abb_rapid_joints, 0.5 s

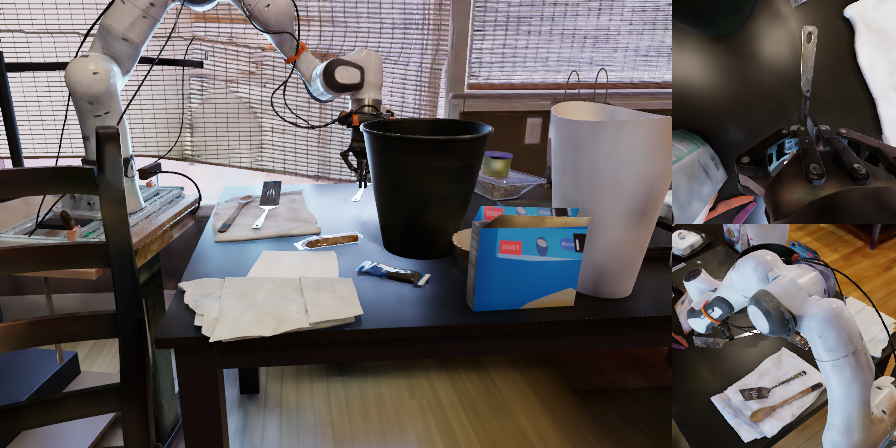R joints 19 36 -2 -99 -17 129 -59, 635 143 84, 0 -25 -97, -100 3 0, 9. Camera 743 -1223 430, -13 94 -32, 99 13 0
MoveAbsJ [18.6,36.5,-2.0,-98.9,-17.0,129.5,-59.3], vmax, fine, tool0;
g_MoveTo 9.3;

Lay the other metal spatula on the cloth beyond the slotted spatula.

MoveAbsJ [19.0,13.8,-5.3,-139.4,-26.4,147.7,-56.8], vmax, fine, tool0;
g_MoveTo 0.3;
